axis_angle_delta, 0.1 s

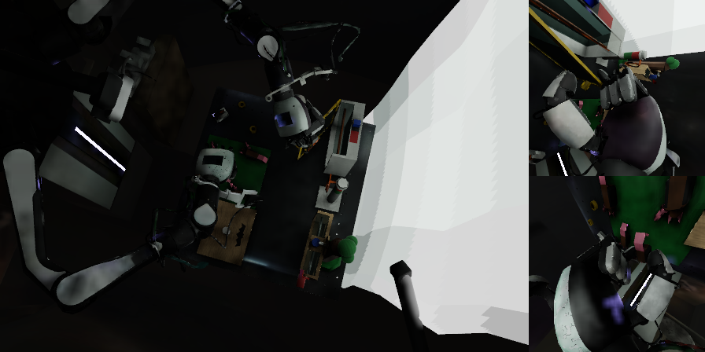R 317 -22 62, -27 4 -96, 8 -100 -6, 23, tips 19 96 72, 20 48 77, 16 74 8, 35 72 0, 52 73 -14. L 541 152 161, 25 10 -96, 38 -92 0, 44, tips 32 -104 70, 30 -33 72, 21 -72 11, 36 -69 -3, 50 -67 -14. Camera 531 -268 1162, -7 25 -97, 97 26 0

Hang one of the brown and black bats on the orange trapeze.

right position: 2.2 1.1 0.8; rotation: 0.44 -0.89 -0.11 5.8; gripper: 0.0; thumb: 0.0 0.0 0.0
left position: -0.6 0.2 -0.8; rotation: 0.09 0.90 -0.42 0.4; gripper: 5.0; thumb: 0.0 0.0 0.0; index: 0.0 0.0 0.0
